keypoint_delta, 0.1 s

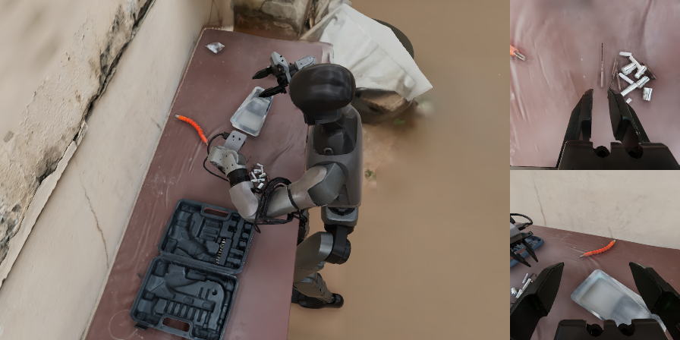R 18 934 965, -93 29 -22, -21 7 98, 82. L -53 1050 736, 24 86 45, 88 0 -47, 18. Camera 1119, 1 83 56, 100 -1 0

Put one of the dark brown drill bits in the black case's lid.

R500500500 L503507504497500501505501496
